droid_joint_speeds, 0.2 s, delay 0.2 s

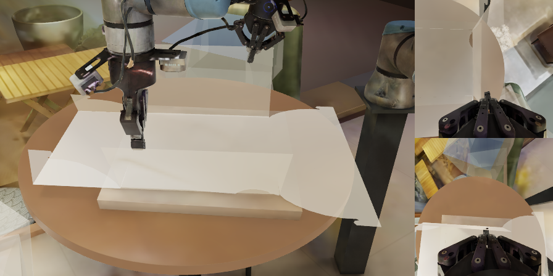R joints 97 -96 119 -123 -98 -79, 447 -151 189, 19 -10 -98, -98 7 -20, 0. L joints 71 -61 75 -102 -86 -15, 689 223 175, 0 6 -100, 7 100 6, 0. Camera 589 906 604, -3 -85 -52, -100 3 1

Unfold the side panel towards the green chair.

[-0.18, -0.05, 0.09, -0.07, 0.09, -0.20, 1.00, 0.07, -0.01, 0.06, -0.09, -0.08, 0.05, 1.00]
